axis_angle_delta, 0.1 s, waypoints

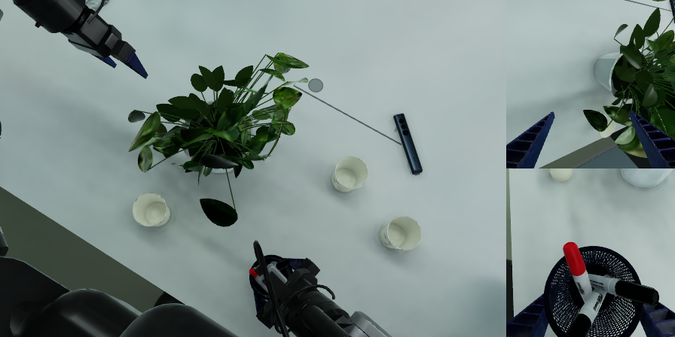R 209 -48 78, 12 60 -79, 98 -20 0, 87. L 407 403 241, 9 -47 -88, 0 -88 47, 103. Camera 199 -11 1032, 20 12 -97, 52 -86 0

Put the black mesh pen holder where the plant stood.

right position: 0.1 0.2 -0.5; rotation: 0.76 -0.62 0.18 0.5; gripper: 4.6
left position: 0.0 -0.1 -0.1; rotation: 0.86 0.51 -0.03 0.3; gripper: 10.3
